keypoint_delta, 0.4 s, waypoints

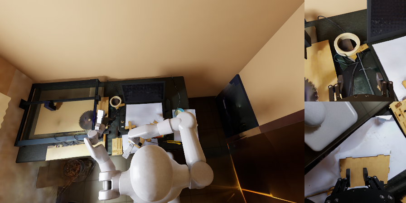R -134 1221 165, -5 100 -7, -87 -1 49, 26. L -349 1120 372, 18 58 79, 98 -4 -20, 71. Camera 1268, -1 91 41, 100 1 0

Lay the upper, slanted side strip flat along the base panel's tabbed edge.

R496523468500499500507500495
